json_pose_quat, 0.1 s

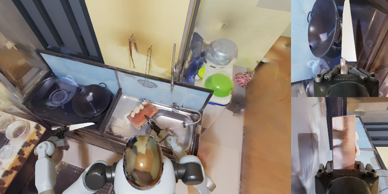R 482 -14 220, 78 63 -5, 4 3 100, 56. L 406 600 277, 78 -3 -63, -63 -6 -78, 16. Camera -122 -12 1498, 53 -1 -85, -4 -100 -2
{"right": {"position": [0.482, -0.014, 0.220], "rotation": [0.296, 0.315, 0.652, 0.623], "gripper": 0.056}, "left": {"position": [0.406, 0.600, 0.277], "rotation": [0.285, -0.652, 0.623, -0.326], "gripper": 0.016}}

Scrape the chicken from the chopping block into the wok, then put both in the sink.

{"right": {"position": [0.487, 0.025, 0.275], "rotation": [0.294, 0.295, 0.640, 0.646], "gripper": 0.015}, "left": {"position": [0.422, 0.559, 0.314], "rotation": [0.387, -0.614, 0.605, -0.326], "gripper": 0.000}}
